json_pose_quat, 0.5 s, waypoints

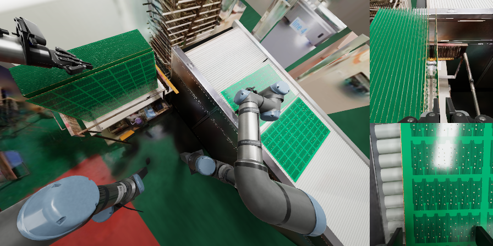R 283 -702 4, 1 -4 -100, 25 -97 4, 88. L 657 132 209, 20 -69 -69, -95 -30 2, 12. Camera 182 -100 674, 18 -23 -96, -32 -93 16
{"right": {"position": [0.283, -0.702, 0.004], "rotation": [0.019, 0.992, 0.126, 0.005], "gripper": 0.088}, "left": {"position": [0.657, 0.132, 0.209], "rotation": [0.239, 0.744, -0.543, 0.309], "gripper": 0.012}}

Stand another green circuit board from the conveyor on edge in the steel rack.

{"right": {"position": [0.282, -0.702, -0.002], "rotation": [0.017, 0.992, 0.127, 0.003], "gripper": 0.087}, "left": {"rotation": [0.239, 0.743, -0.543, 0.309]}}
